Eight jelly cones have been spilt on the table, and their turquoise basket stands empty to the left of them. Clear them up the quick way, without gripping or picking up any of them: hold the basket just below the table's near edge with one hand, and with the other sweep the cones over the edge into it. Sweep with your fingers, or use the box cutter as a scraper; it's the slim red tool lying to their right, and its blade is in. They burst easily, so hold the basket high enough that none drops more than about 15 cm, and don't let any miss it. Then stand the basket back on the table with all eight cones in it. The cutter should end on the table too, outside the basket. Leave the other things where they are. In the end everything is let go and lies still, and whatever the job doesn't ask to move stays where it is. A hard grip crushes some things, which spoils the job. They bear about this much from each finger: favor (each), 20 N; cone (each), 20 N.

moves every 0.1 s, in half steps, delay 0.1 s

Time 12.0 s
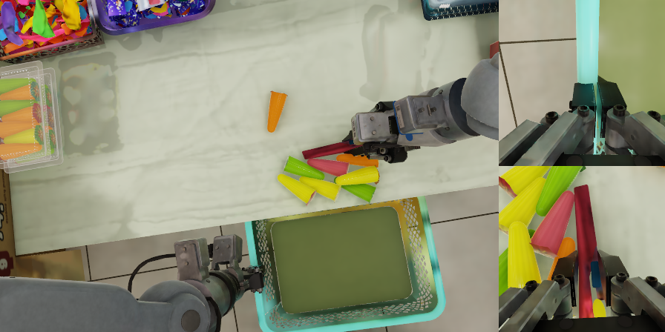C581 R513718279444583493487500599018e618613235 L478738230531594511594468513003e389606232

R508500428
R506500430e524498461
R508500428e524498461
R506498432
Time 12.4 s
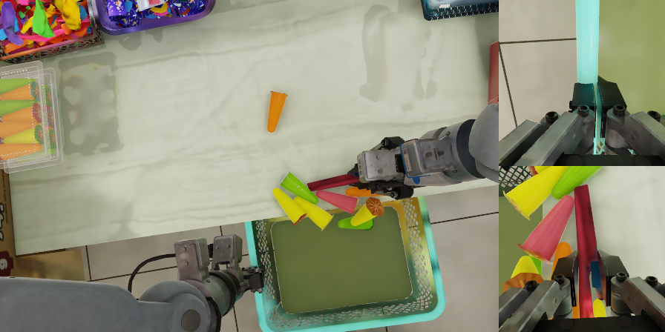C581 R515718266445583492486500599018e623611228 L478738230531594511594468513003e389606232

R508496432
R506498442
R505500452
R502500474
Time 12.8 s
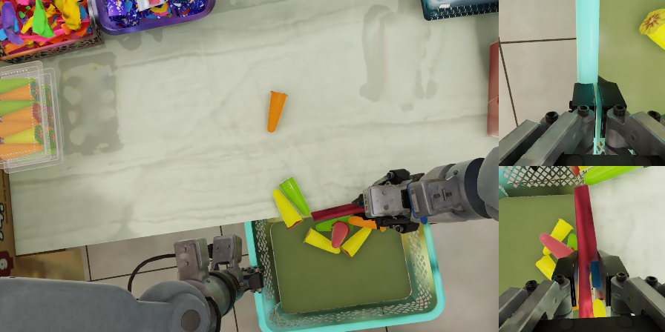C581 R517718254444583492486500599018e627609222 L478738230531595511594468513003e389606232

R502498488
hold
hold
hold
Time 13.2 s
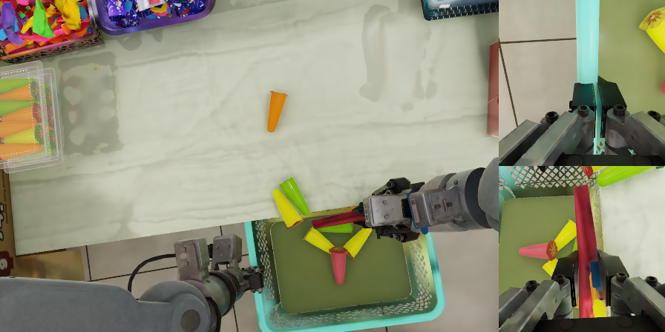C581 R516718252444583492486500599018e627609221 L478738230531594511594468513003e389606232

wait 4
R502486500 L488500498
R502470500 L476498497
R491450517 L458498494
R481440532 L451498493
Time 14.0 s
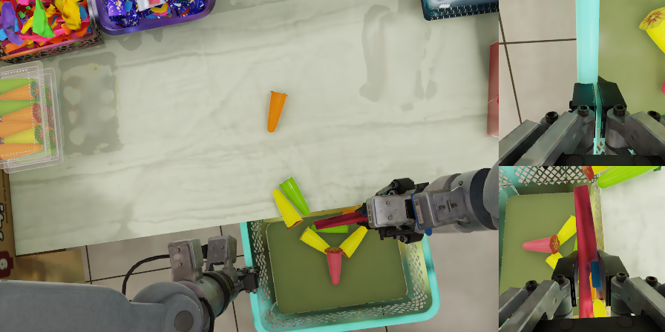C581 R517714252445583492487501599018e628607221 L475738230531594511594467513003e387605230

R461458571504498501490 L454498493
R448482598 L462498495
R440496619 L482498497e482498481
R444500625 L492500499e490504488
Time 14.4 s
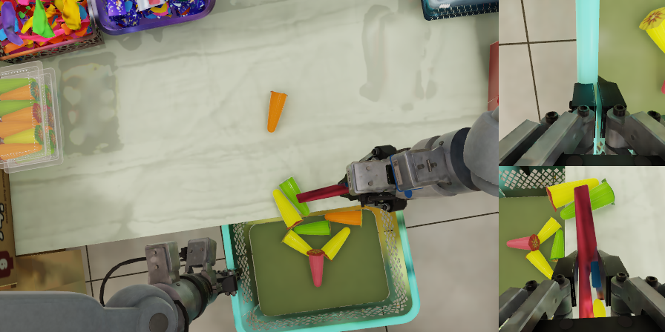C581 R509708265445583492485500599018e622610229 L467738229531594512594468513003e382601226

R443498627e431542573
R443498627e425538570
R443498627
R446500626
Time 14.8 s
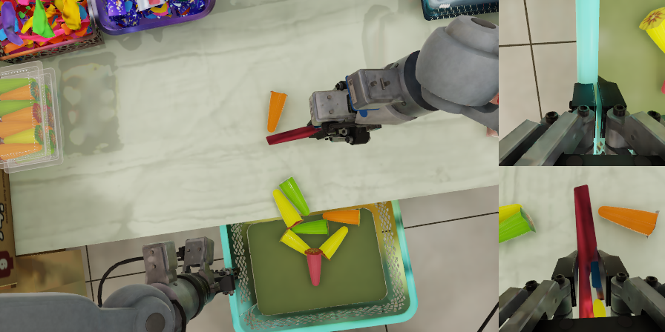C581 R496708292445583491485500599018e606618246 L467738229531594512594468513003e381601225

R448500620
R453504613
R469526576
R486548542
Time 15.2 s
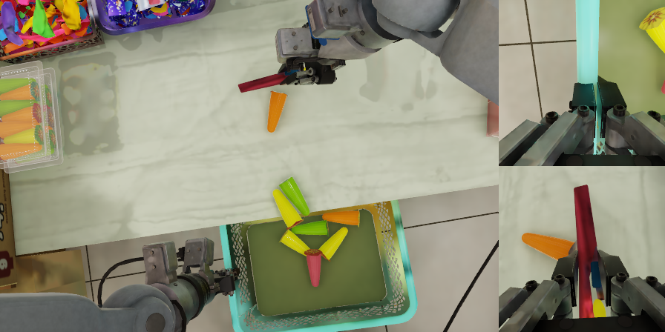C581 R486709312444583493485499599018e592621256 L467738229531594511594468513003e381602225

R502554498
R506546471
R505524448e528522474
R507508436e539518467
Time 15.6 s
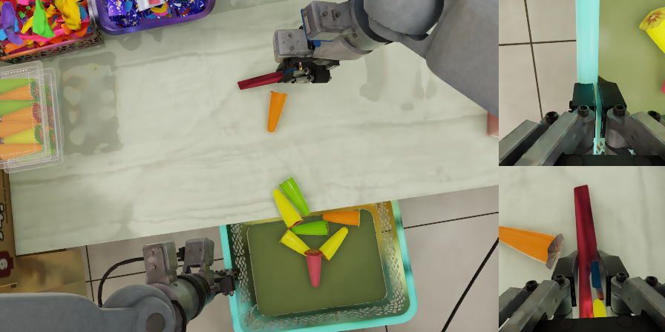C581 R487717310445583493486499599018e589624256 L467738229531594511594468513003e381602225

R502498432
R501496434
R502498432
R504498432
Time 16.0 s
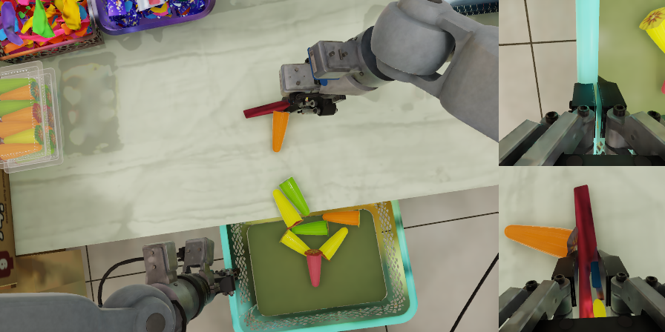C581 R489718298445584493486499599018e597626250 L467738229531594511594468513003e381602225

R504498432
R504498432
R504496430
R504498430
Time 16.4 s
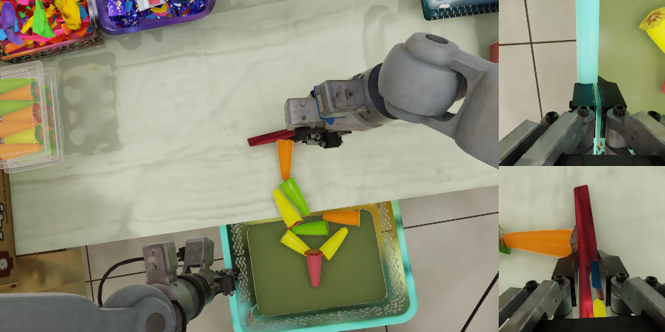C581 R490718284445583493486499599018e604626243 L467738229531594511594468513003e381602225

R504498430
R504500430
R504500428
R506500428
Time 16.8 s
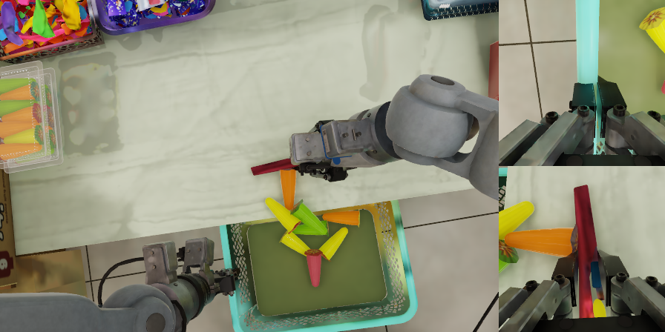C581 R492718273445583494486499599018e609625239 L467738229531594511594468513003e381602225

R506500428
R506500430
R504500430
R506500430
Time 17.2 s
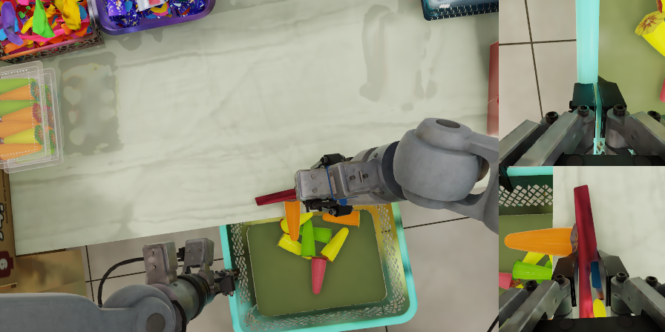C581 R493718260445583493486499599018e614624233 L467738229531594511594468513003e381602225

R505500440
R505500450
R502500474
R500500488
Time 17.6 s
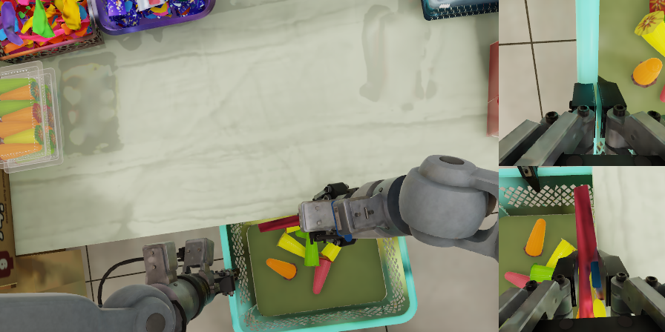C581 R494718250445583493486499599018e617624230 L467738229531594511594468513003e381602225

hold
hold
hold
hold
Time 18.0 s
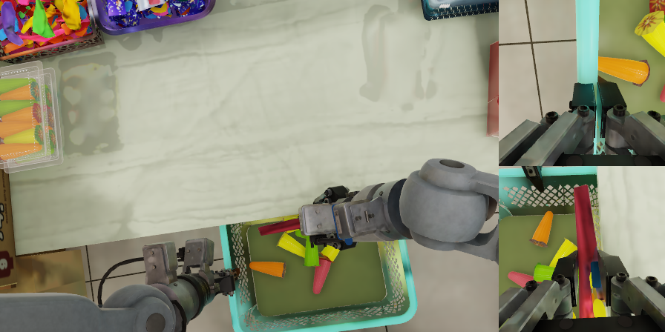C581 R494718249445583493486499599018e618623229 L467738229531594511594468513003e380602224

R499488506 L502500484
R500474512 L503500468
R519468537 L499498437
R538470556 L496494419
R567486582 L483460433500500502498
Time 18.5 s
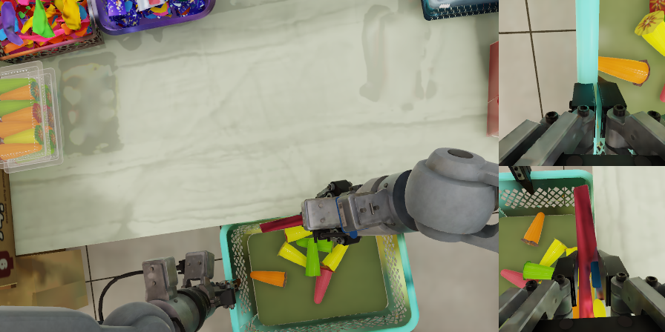C581 R497713252445583491485500599018e619621229 L467737222531594513594467513003e379602222

R583496595 L470430457e448452438
R596504605 L457398488e429418403
R596504607 L450384497
R591506600 L446380512
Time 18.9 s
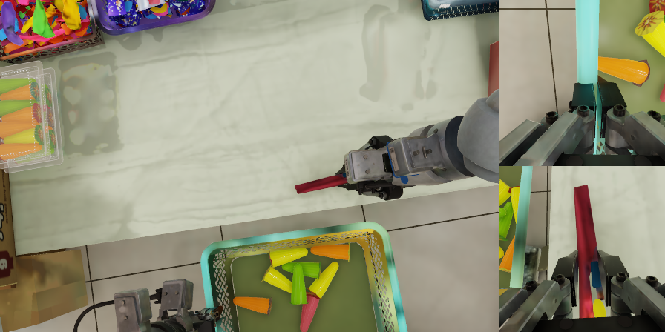C581 R515712271444583491484500599018e622614228 L458719214530595512594468513003e368591203

R588506593 L442384522504498501498
R561520565 L434404553506498501498e461474290
R538536544 L430422579e480530305
R512532514 L424454610506496501498
